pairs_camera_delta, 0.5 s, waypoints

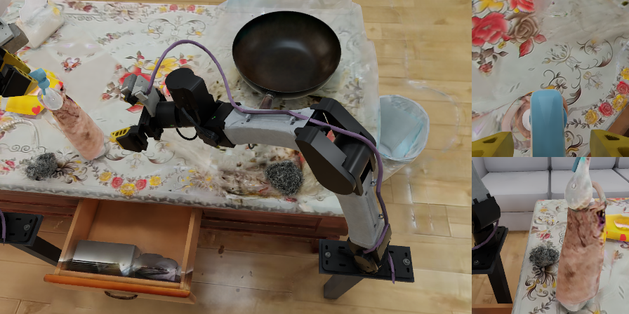R -246 -88 777, -97 1 23, 11 -85 52, 94. L -431 -166 737, 53 8 84, 59 68 -43, 43. Camera 1309, -5 -50 -87

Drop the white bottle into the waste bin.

R: position x=+0 y=+0 z=+0 rotation rx=+0.1 ry=+0.0 rz=+0.0 | L: position x=+10 y=-7 z=+7 rotation rx=+1.3 ry=+0.7 rz=-1.3 grip=+1
